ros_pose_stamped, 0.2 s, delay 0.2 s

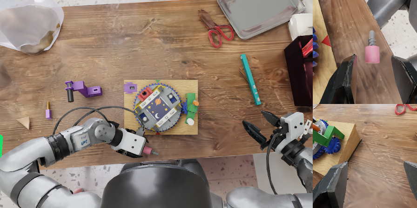R 199 -268 141, 76 46 -45, 39 -89 -25, 65. L 140 50 39, -28 -65 -71, -92 39 1, 41. Camera 106 9 737, 24 -1 -97, -5 -100 0
right_pose: {position: {x: 0.1993, y: -0.2682, z: 0.1414}, orientation: {x: -0.844, y: -0.109, z: -0.480, w: 0.212}}
right_gripper: {position: 0.0650}
left_pose: {position: {x: 0.1404, y: 0.0498, z: 0.0388}, orientation: {x: 0.512, y: -0.769, z: 0.209, w: 0.320}}
left_gripper: {position: 0.0407}

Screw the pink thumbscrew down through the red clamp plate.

right_pose: {position: {x: 0.1992, y: -0.2682, z: 0.1414}, orientation: {x: -0.844, y: -0.108, z: -0.480, w: 0.212}}
right_gripper: {position: 0.0665}
left_pose: {position: {x: 0.1372, y: 0.0449, z: 0.0251}, orientation: {x: 0.512, y: -0.769, z: 0.211, w: 0.320}}
left_gripper: {position: 0.0405}
